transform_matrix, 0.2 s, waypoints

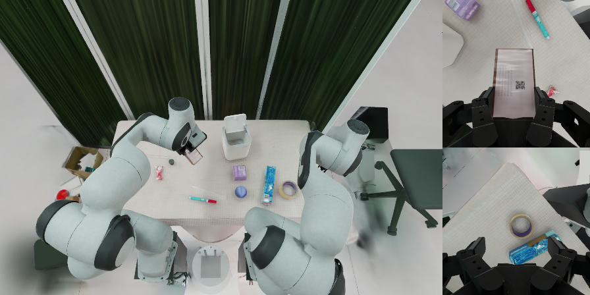R 258 -465 305, 0 1 -100, -75 66 1, 85. L 371 102 291, 5 1 -100, -74 67 -3, 51. Camera -187 -31 1250, 51 -1 -86, 0 -100 2
right matrix: -0.664 -0.748 -0.002 0.258 -0.748 0.664 0.008 -0.465 -0.005 0.007 -1.000 0.305; gripper: 0.085
left matrix: -0.673 -0.738 0.052 0.371 -0.739 0.674 0.009 0.102 -0.042 -0.032 -0.999 0.291; gripper: 0.051

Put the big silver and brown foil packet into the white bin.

right matrix: -0.680 -0.733 -0.005 0.250 -0.733 0.680 0.006 -0.477 -0.001 0.008 -1.000 0.308
left matrix: -0.666 -0.742 0.075 0.365 -0.742 0.669 0.034 0.110 -0.076 -0.033 -0.997 0.302
